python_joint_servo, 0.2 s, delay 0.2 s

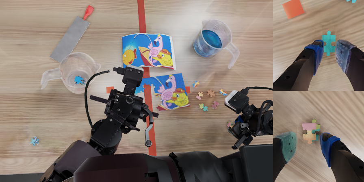R joints 11 58 -61 85 44 6 -23, 177 -227 15, 15 15 -98, 69 -72 0, 25. L joints -10 -21 43 87 -23 20 53, 239 81 31, 33 -10 -94, -29 -96 1, 13. Camera 2 199 853, 31 -18 -93, -6 -98 17
right.servo_j([0.184, 1.019, -1.068, 1.491, 0.771, 0.098, -0.401])
right.gripper.move(0.025)
left.servo_j([-0.168, -0.362, 0.749, 1.513, -0.402, 0.348, 0.925])
left.gripper.move(0.013)

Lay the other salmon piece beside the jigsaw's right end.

right.gripper.move(0.026)
left.servo_j([-0.137, -0.405, 0.747, 1.625, -0.391, 0.383, 0.976])
left.gripper.move(0.011)
